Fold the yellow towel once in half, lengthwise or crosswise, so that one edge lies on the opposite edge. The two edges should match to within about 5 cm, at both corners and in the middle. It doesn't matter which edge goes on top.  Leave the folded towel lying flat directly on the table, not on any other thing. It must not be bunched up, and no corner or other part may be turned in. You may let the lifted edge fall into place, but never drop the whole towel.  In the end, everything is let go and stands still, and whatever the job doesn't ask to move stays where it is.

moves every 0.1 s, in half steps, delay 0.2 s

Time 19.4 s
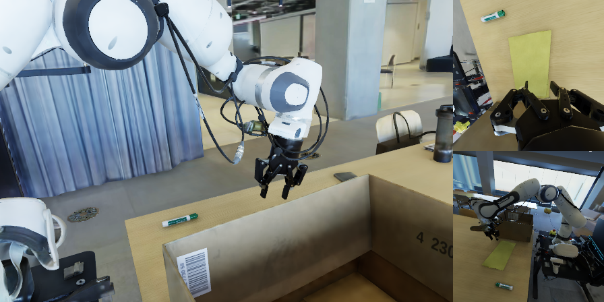C520 R524601432474596493592527528060e454492366

done
